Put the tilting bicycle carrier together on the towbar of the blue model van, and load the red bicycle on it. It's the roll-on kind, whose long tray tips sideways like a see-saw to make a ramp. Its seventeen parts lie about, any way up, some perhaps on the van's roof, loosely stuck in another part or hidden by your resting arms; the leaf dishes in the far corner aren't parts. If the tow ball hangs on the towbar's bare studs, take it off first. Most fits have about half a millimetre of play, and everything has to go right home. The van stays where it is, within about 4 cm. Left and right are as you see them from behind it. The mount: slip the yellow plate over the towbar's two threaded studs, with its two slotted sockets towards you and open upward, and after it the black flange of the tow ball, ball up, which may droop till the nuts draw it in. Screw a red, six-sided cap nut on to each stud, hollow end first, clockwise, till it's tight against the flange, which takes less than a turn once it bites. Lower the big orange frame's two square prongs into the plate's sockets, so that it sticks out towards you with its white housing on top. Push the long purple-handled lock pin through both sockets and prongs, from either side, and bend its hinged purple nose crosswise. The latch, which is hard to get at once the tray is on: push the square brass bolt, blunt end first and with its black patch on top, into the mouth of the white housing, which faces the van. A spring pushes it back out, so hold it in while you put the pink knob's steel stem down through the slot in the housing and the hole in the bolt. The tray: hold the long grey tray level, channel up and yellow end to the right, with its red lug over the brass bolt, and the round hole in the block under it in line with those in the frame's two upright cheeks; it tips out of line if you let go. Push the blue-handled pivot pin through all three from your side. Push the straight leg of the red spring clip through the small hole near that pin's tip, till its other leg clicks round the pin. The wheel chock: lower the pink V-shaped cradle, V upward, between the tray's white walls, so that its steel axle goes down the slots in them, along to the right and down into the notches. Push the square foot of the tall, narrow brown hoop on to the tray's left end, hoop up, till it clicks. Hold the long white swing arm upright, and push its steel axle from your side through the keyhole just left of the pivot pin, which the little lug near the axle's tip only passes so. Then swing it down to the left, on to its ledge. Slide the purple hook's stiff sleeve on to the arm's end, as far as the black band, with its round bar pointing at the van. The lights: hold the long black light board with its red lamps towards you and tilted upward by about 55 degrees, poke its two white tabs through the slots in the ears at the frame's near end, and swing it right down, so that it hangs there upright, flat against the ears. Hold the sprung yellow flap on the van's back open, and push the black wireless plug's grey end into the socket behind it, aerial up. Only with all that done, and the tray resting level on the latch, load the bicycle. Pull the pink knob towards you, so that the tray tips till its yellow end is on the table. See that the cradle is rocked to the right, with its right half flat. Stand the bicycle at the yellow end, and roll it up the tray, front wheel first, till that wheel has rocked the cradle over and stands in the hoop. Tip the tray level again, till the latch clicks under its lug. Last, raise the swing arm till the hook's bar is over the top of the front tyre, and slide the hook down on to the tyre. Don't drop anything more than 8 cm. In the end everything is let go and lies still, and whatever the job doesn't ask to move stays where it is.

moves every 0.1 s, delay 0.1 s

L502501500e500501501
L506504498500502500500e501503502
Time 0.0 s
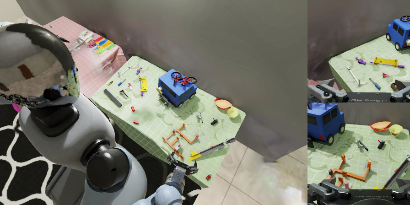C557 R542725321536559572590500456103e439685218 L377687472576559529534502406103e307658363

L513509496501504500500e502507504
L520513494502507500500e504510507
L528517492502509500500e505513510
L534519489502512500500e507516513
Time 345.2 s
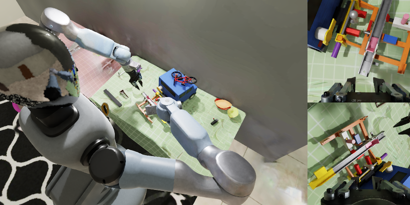C557 R513721387494581559492441580023e555631265 L477748444533594497450514414031e378625439

R511496466498508508500 L482504511499490494500
R510497466498508508500e486497457 L482504511499490493500
R512499467498508507500e484497458 L482505511499489494500
R512500468499508507500 L482505511499489494500e474505493
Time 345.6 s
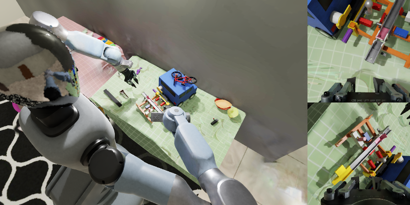C557 R518720375492582557506443582023e550632250 L471749449540591501464517408031e367628437

R512501467498508507500 L483505511500490493500
R510510469498509508500 L480506513500489494500
R511517473498509508500 L480507512499488494500
R509520475497508508500 L483506511500490494500
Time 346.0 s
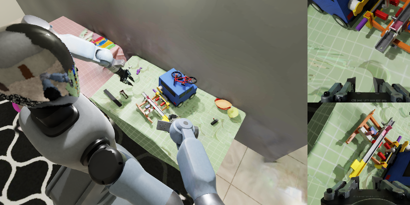C557 R522723362490582556522447582023e543634236 L464751455549587509481520404031e356631433

R507511488499505504500 L480507513500489493500
R503504496 L477509517499486491500
L472512519499484491500
L472512520499483491500
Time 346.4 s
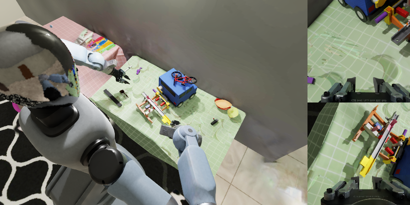C557 R524725359489582556528448581023e540635232 L456753462557580519503521402031e347635428

L473512519499484491500
L473513520500484492500
L472514520500484492500
L472515519499484491500
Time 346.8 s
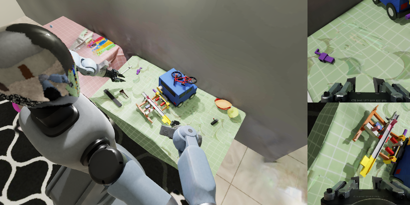C557 R524726359489582556528448581023e540635231 L447757471563571533529518406031e342638425

L472516520499484492500
L472517520500484492500
L474517520500485492500
L475519518499485492500e505514503
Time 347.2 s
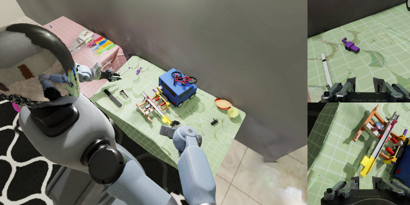C557 R524726359489582556528448581023e540635231 L436763481562561549555510417031e342641425

L485512511500491496500e502510501
L488512509500493497500
L490509513500491494500
L487512512500491495500
